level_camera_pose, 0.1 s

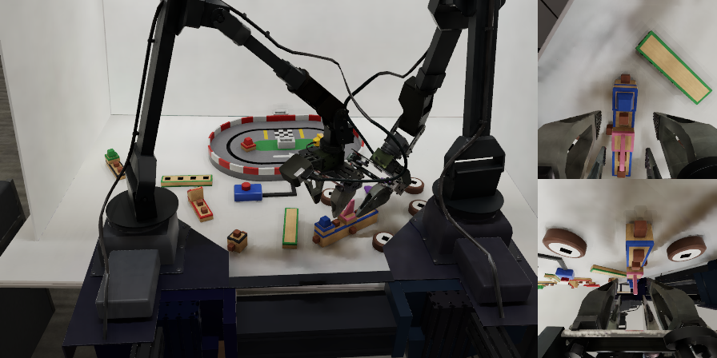R 182 642 895, -58 71 -39, 56 1 -83, 52. L 120 619 852, 0 100 1, -60 -1 80, 53. Camera 713, 0 55 84, 100 0 0
R546661474442571461556501417052 L530655463500600501440499580053

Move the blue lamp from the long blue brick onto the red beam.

R546661474442571461556501417054 L530659461500600500444500583054
